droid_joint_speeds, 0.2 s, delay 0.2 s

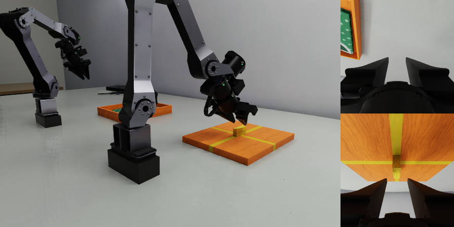R joints -17 93 32 15 -9 -9, 362 -372 67, 70 -5 -71, 7 100 0, 40. L joints 36 61 48 -48 13 13, 231 408 173, 50 8 -86, -30 95 -8, 33. Camera -298 -708 260, 70 68 -23, 70 -72 0

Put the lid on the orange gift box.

[0.01, 0.00, -0.01, 0.03, -0.03, -0.03, 0.54, 0.00, 0.00, 0.00, 0.00, 0.00, 0.00, 0.61]
